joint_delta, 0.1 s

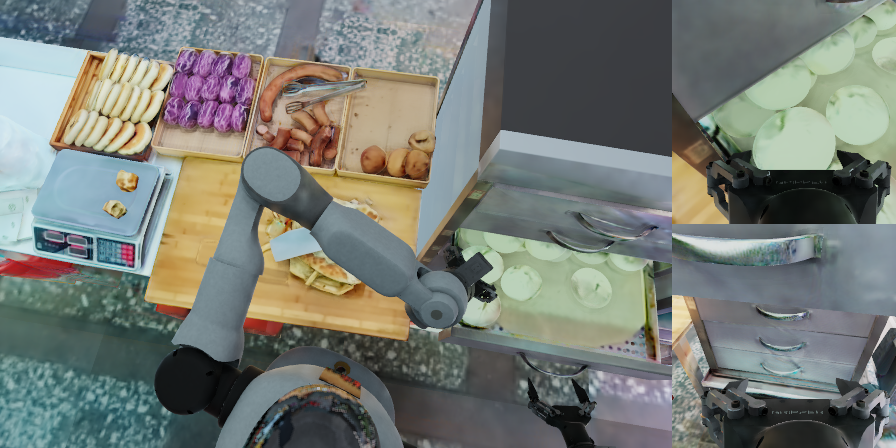R joints -108 64 85 113 14 -26 -66, 305 -459 165, 75 31 -58, 39 -92 1, 102. L joints 145 81 -109 -107 -147 7 -68, 448 -187 292, 56 -31 -76, -48 -88 0, 101. Camera 95 13 1254, 31 14 -94, 42 -91 0

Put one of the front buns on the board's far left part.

L500503501504499503498490
